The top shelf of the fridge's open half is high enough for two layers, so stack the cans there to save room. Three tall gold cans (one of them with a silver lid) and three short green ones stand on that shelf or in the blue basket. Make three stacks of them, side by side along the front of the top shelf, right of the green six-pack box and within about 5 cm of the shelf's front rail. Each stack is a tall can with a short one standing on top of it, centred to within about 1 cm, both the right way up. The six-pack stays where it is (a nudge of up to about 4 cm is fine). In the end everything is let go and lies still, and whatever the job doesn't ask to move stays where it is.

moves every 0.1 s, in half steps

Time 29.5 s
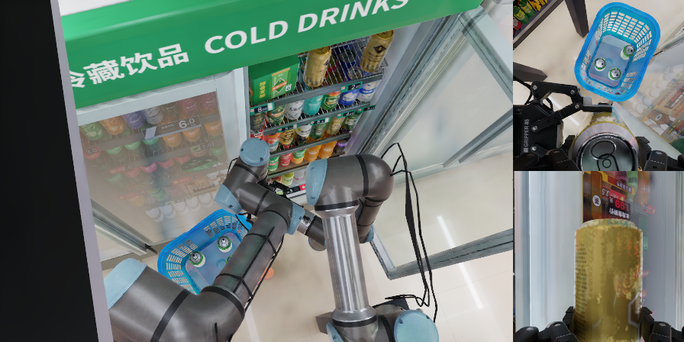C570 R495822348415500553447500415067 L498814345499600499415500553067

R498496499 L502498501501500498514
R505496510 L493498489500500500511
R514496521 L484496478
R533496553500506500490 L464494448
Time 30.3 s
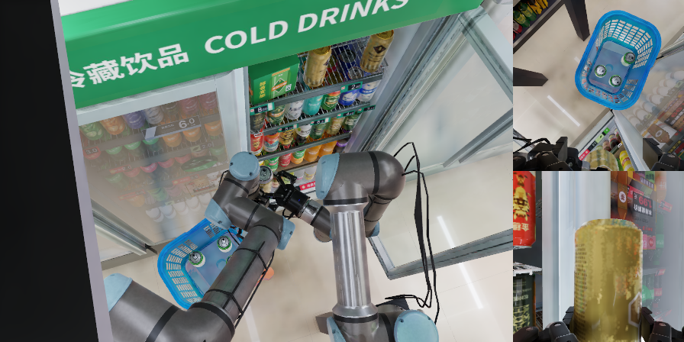C570 R503819359419500558442500419067 L491815335500600500415500552084

R634386618500534500490 L434624451500488500505
R643366610500536500490 L435664468500484500500
R648356608500540500490 L434696478499482502500
R649350604500540500490 L434714484499480502500
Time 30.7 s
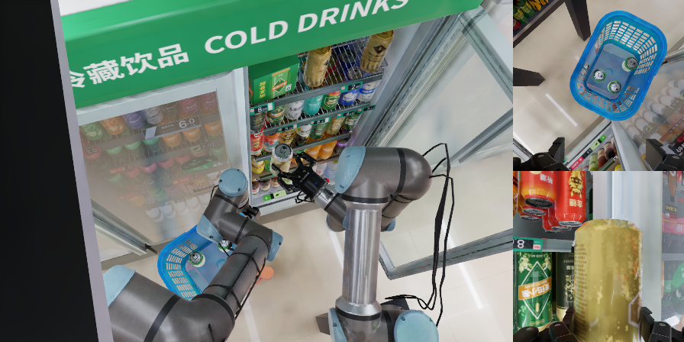C570 R519805373428500569431500428067 L484833331500600500412500547087

R650348602500540500490 L432724488499480502500
R650346602500540500490 L430728489499478502500
R651346603500540500490 L430730489499478502500
R651344603500540500490 L430732489500478500500
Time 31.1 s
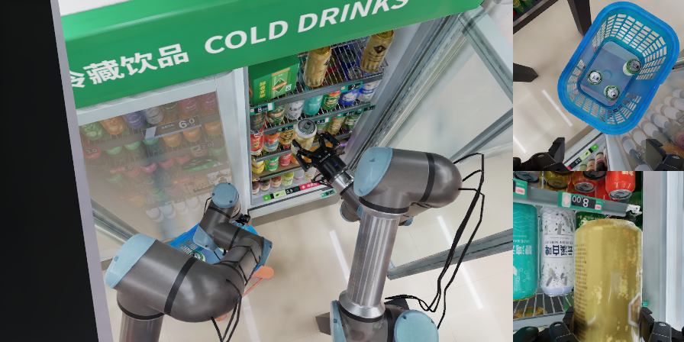C570 R537786386440500580420500440067 L476860330500600500408500539087

R652344601500542500490 L430732488500478500500
R652344601500542500490 L432732488500480500500
R650346600500542500490 L434732491500480500500
R644354594500538500490 L440734491500482500500
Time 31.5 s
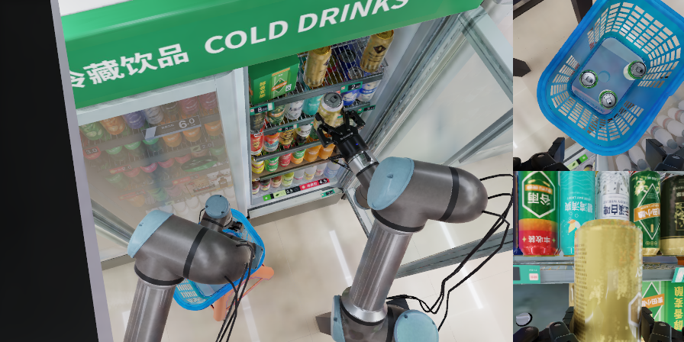C570 R554768398455500589411500455067 L468887329500600500405500531087

R635360589500536500490 L446736491500484500500
R616380576500530500490 L456738492499486502500
R601396565500526500490 L465740491499490502500
R577420548500520500490 L475728492499492502500
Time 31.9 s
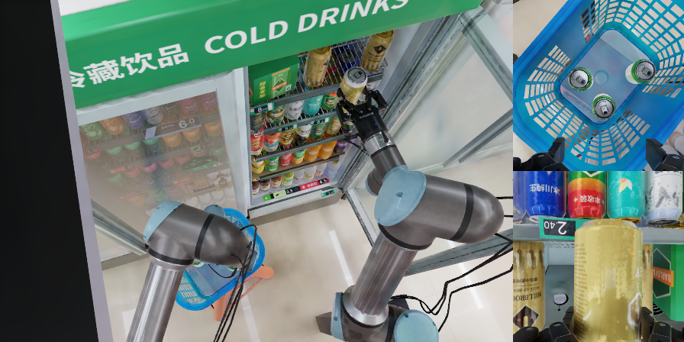C570 R569754408467500594406500467067 L463915328500600500403500526087

R558440536502516501490 L483716494
R537460523502510501490 L489688494
R523474512502506501490 L491662495
R515484507 L493624496
